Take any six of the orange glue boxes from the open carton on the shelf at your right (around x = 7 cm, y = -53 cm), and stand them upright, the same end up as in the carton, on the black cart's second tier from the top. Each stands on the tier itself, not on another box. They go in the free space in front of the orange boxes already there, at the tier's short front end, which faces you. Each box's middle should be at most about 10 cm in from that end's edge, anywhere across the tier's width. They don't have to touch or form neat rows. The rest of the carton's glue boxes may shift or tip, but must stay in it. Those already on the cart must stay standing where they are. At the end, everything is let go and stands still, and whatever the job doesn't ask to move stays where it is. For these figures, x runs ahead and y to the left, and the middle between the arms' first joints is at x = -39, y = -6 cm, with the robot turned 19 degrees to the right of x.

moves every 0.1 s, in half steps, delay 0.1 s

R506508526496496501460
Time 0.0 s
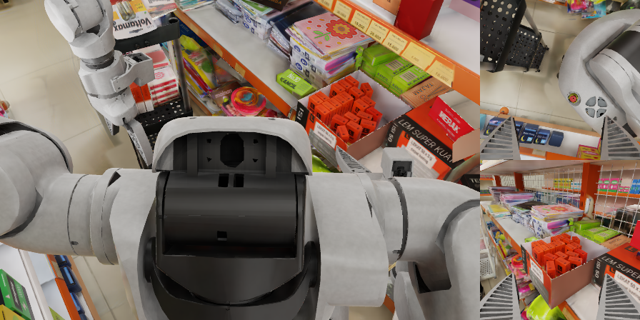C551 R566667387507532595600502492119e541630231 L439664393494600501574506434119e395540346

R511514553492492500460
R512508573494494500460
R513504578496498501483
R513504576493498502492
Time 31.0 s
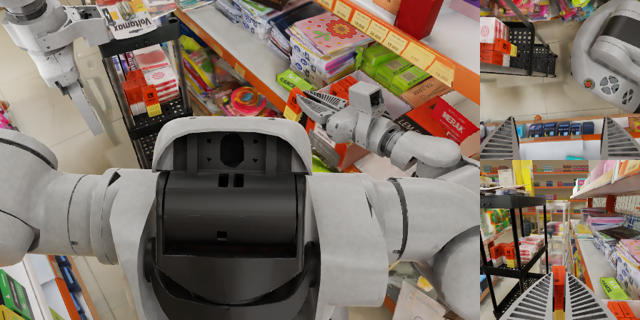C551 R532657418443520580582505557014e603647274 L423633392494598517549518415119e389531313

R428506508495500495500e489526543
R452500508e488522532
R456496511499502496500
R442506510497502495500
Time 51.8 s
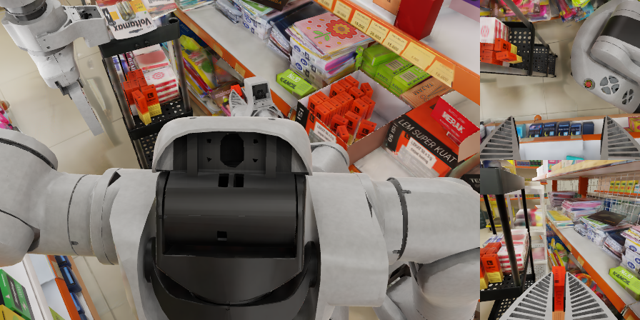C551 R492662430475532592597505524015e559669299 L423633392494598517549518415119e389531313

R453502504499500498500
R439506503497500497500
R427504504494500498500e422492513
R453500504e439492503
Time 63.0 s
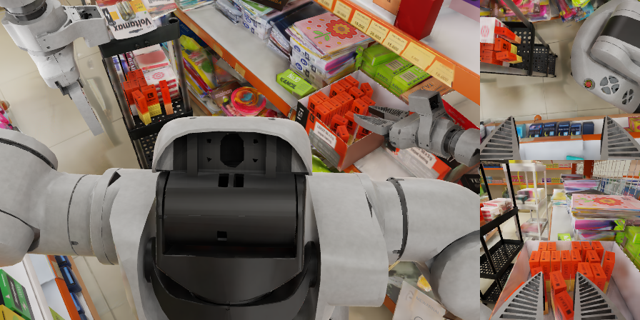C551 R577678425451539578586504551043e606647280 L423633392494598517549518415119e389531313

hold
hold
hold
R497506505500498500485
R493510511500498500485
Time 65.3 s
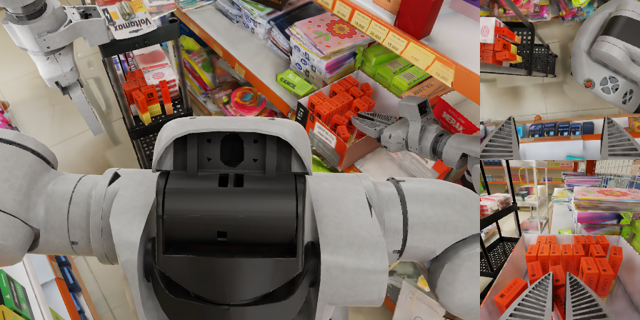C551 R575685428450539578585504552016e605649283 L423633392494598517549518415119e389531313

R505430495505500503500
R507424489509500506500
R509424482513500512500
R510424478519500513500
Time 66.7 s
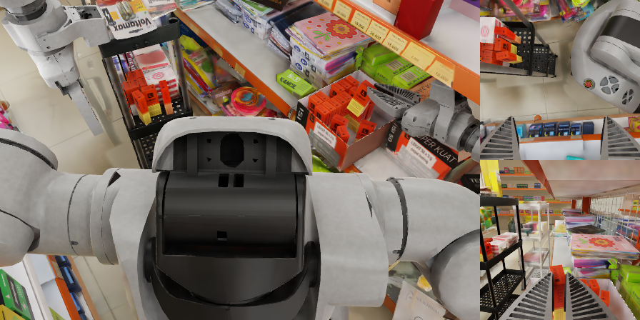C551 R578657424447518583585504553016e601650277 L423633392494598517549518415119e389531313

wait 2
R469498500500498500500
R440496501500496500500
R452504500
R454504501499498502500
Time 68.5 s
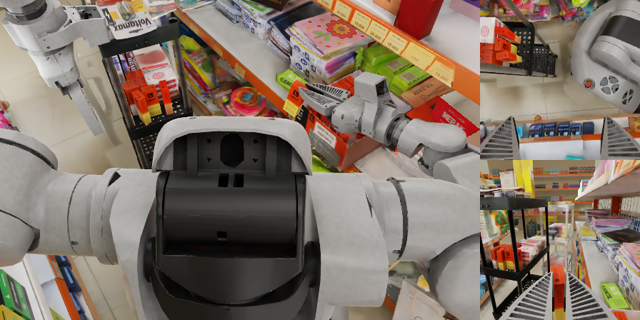C551 R535655424438518576578505563015e598654282 L423633392494598517549518415119e389531313

R440512507495498495500
R430508507496496493500
R457502507
R457502507499496496500
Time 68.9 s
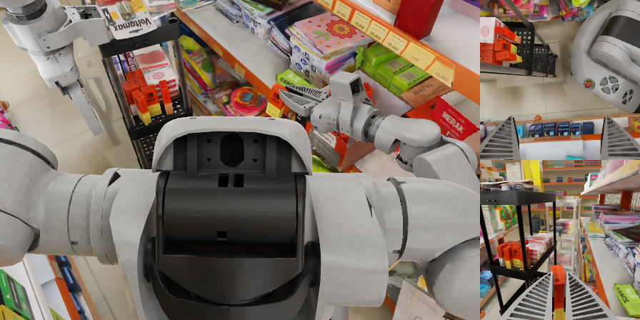C551 R523657424436522574576505564015e597655287 L423633392494598517549518415119e389531313

R441508505495496495500
R430506507495496495500
R455498507
R455498507499498496500
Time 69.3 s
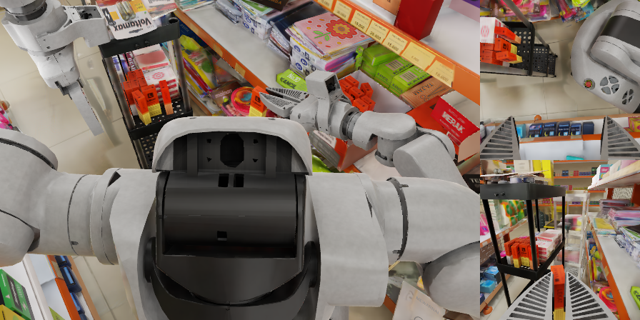C551 R512659424435526571575505567015e596657294 L423633392494598517549518415119e389531313

R439506505497496495500
R430502507497494495500
R456498509
R456496509501498496500
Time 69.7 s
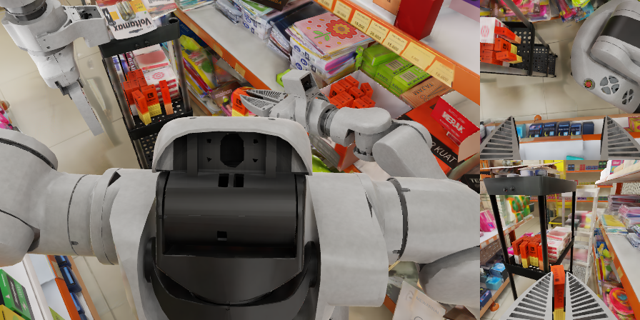C551 R500660424433529568572505569015e592660302 L423633392494598517549518415119e389531313

R440504507497498495500
R431502511498496493500
R458496512
R459496514501498496500e465510532
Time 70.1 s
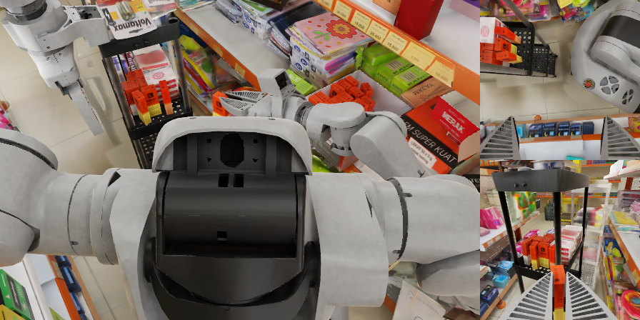C551 R488661424431532565570505571015e586662310 L423633392494598517549518415119e389531313

R444506510e453512537
R432502509499496496500
R458500512
R459498514501498496500
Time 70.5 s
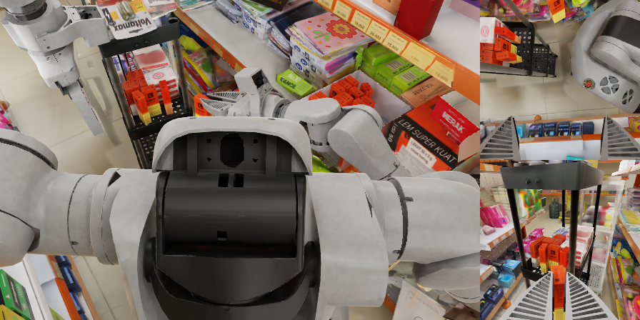C551 R476662424430534563568505573015e578663317 L423633392494598517549518415119e389531313

R444506510
R431504511499498496500
R456500511
R458496512501498496500
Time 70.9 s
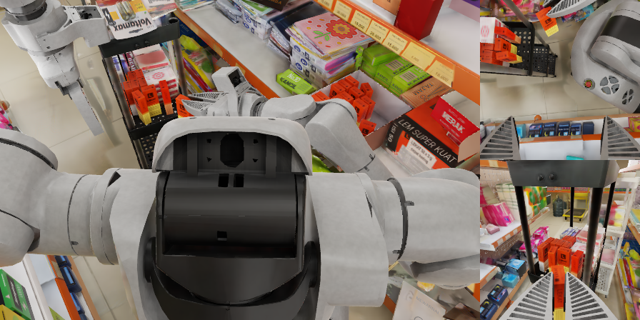C551 R465663424429535560566506575015e571664323 L423633392494598517549518415119e389531313

R444504510499496496500
R432504509499496496500
R456500511
R456500518501498496500
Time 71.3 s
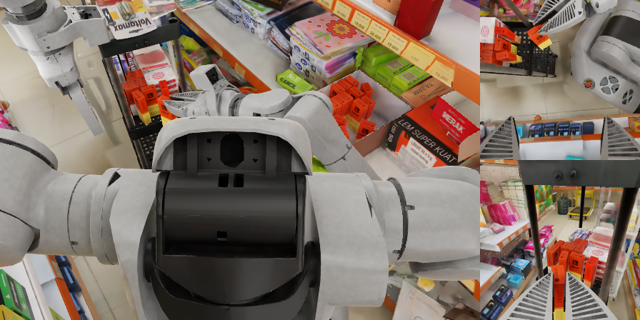C551 R453664424427537558564506577015e563663329 L423633392494598517549518415119e389531313

R444506525e469484541
R448502524e473484539
R455496530502500499500
R455500538
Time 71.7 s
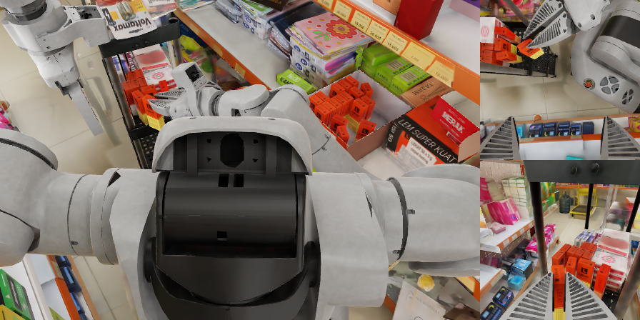C551 R443666428427539557563505577015e557660335 L423633392494598517549518415119e389531313

R454500542
R454498542
R454498540
R454500540
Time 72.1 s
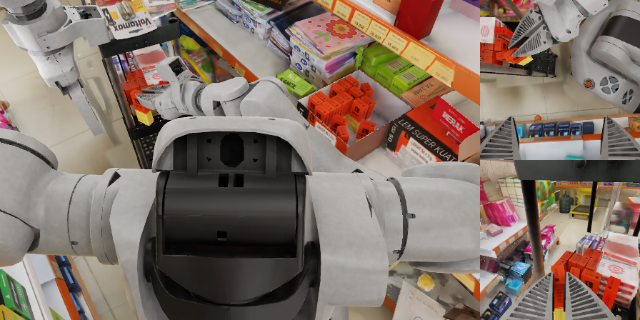C551 R434667435428539557563505577015e551658339 L423633392494598517549518415119e389531313

R470512529
R483524516
R496532509
R501534504
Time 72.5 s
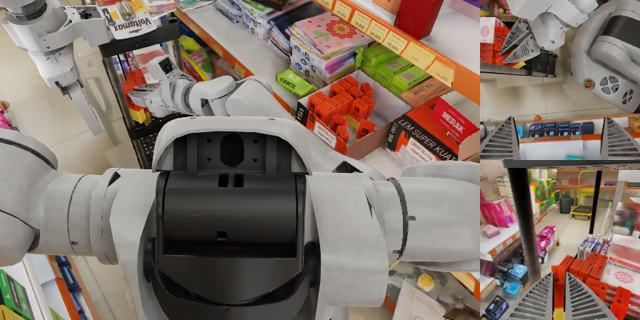C551 R429670439427538557563505577015e548656341 L423633392494598517549518415119e389531313

R503524503
R502526501
R500526500
R502530501
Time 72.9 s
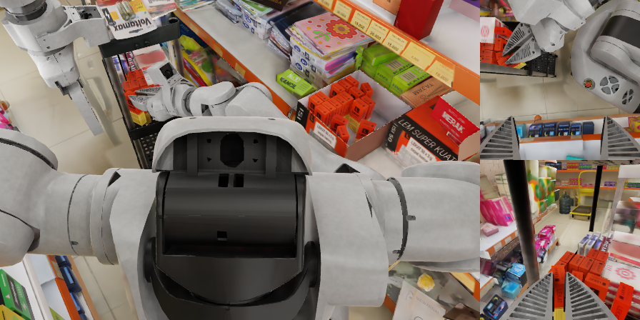C551 R429674439427538557563505577014e549657340 L423633392494598517549518415119e389531313

R502520501
R502518501
R502516501
R502518501
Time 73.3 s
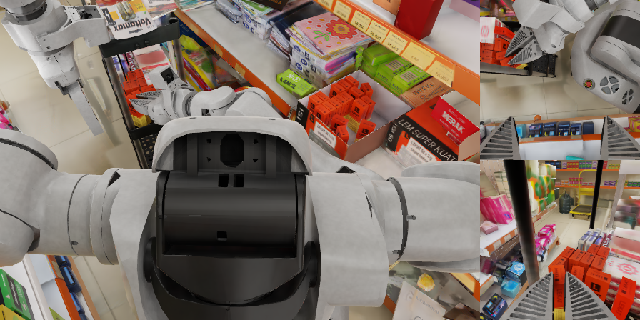C551 R429677440427538557563505577014e549657340 L423633392494598517549518415119e389531313

R502518499
R502520499
R502518501
R502514501
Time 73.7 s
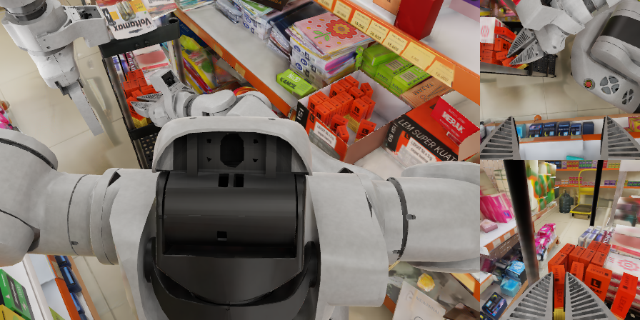C551 R429679440427538557563505577014e549658339 L423633392494598517549518415119e389531313

R502508501
R501508498
R501508498
R501506498
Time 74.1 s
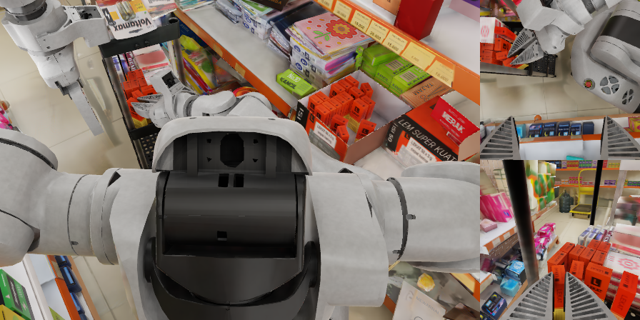C551 R429680439428538557563505577014e549658339 L423633392494598517549518415119e389531313

R502504501
hold
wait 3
R500500500500500500514
R500500500500500500512
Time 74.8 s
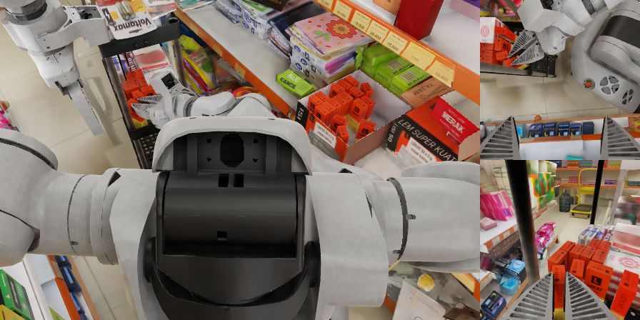C551 R429680439428539557563504577019e549658339 L423633392494598517549518415119e389531313

R500500500500500500507
hold
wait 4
R505486497
R510472494
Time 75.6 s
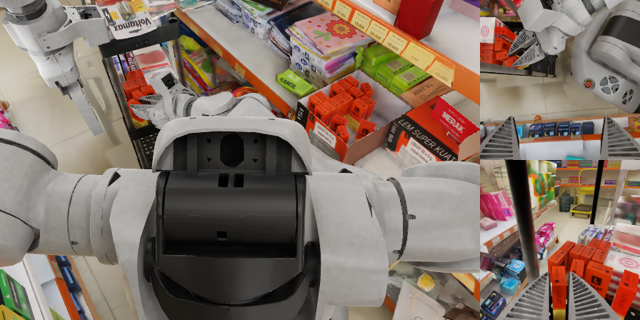C551 R429679439428539557563504577025e550658339 L423633392494598517549518415119e389531313

R532458479
R551456464
R561466458
R562476460
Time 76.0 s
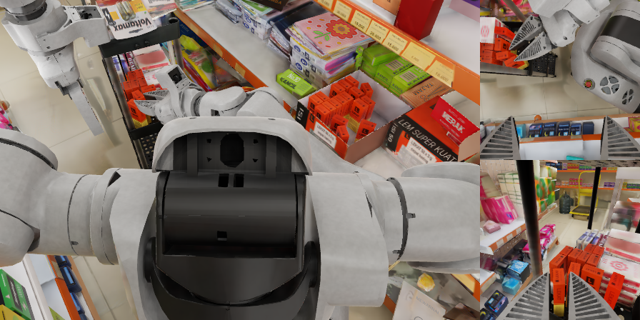C551 R438671433428538557563503577025e555659336 L423633392494598517549518415119e389531313

R561480464
R567492474498502499527
R574502486498504499527
R575506489498506499514
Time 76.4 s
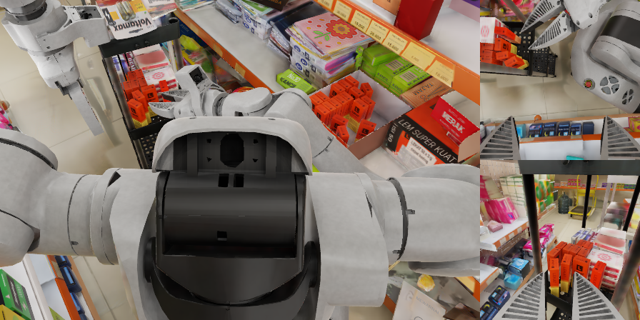C551 R451668429429538559565503576049e564661332 L423633392494598517549518415119e389531313

R550506490
R548508490498502499500
R564506494498504499500
R574508494
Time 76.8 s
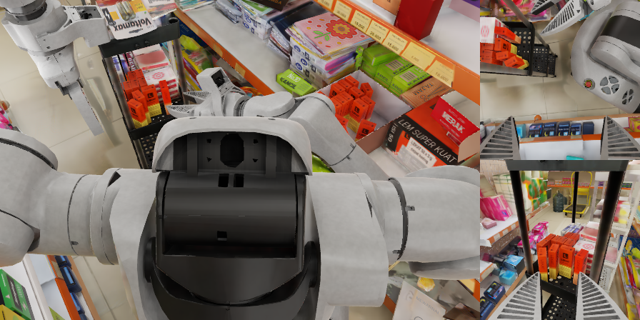C551 R463669428431539561567503574051e572662327 L423633392494598517549518415119e389531313

R550506492499502502500
R549504494499504502500
R560504493
R572506494500504500500
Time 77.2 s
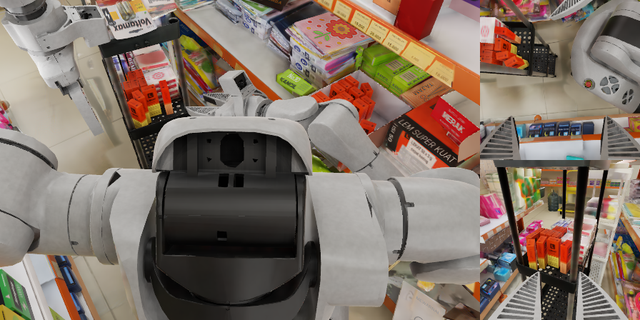C551 R475670428433539563569503572051e580662321 L423633392494598517549518415119e389531313

R550506492
R546506491498502501500
R560502493498504501500e528496464
R572504494499506502500e532494457
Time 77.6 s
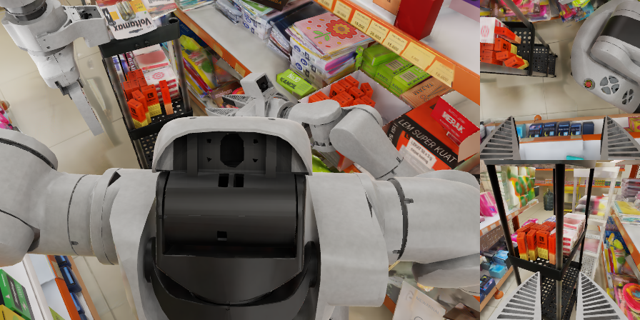C551 R487671428435539565572503570051e587660315 L423633392494598517549518415119e389531313

R548506492
R549508494500502500500
R561502495500504500500
R572504494498506499500
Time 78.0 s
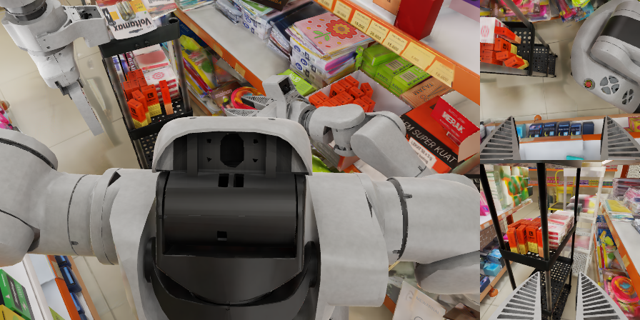C551 R500672428437539567574503567051e593659308 L423633392494598517549518415119e389531313

R546506491
R544506491499502502500
R560502493
R572508492498504501500
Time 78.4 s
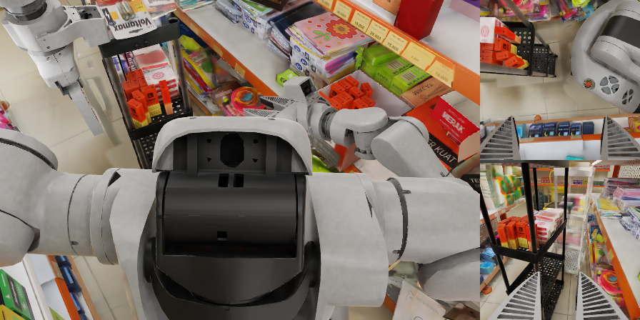C551 R511672427439538569575503566051e598656302 L423633392494598517549518415119e389531313

R548508492e511492472
R546508491498504501500
R563504498
R573508496500506500500
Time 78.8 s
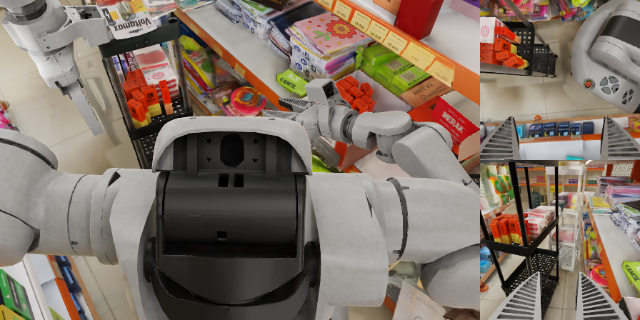C551 R523673426440539570577504563051e601653296 L423633392494598517549518415119e389531313

R550508497
R547508494500504500500
R565504498
R573508496500504500500
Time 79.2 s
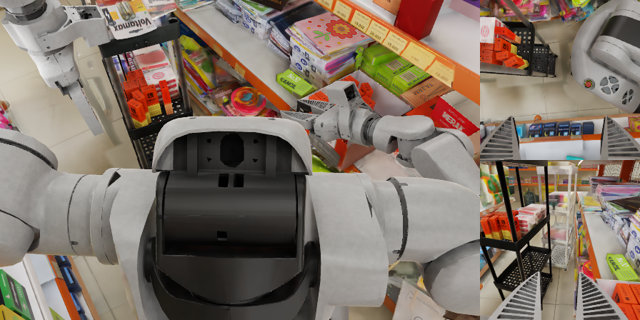C551 R534674426442539572579504561051e604651290 L423633392494598517549518415119e389531313

R573510496498506499500
R571512496500506500500
R567510497500506500500
R563510496
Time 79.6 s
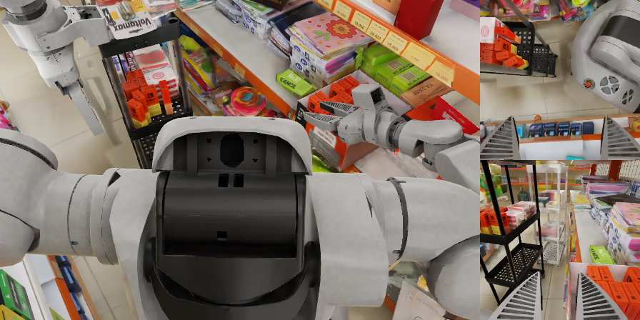C551 R549676426446539574582504558051e606648285 L423633392494598517549518415119e389531313

R556506498499504502500
R550504499
R541502500500504500500
R529500501
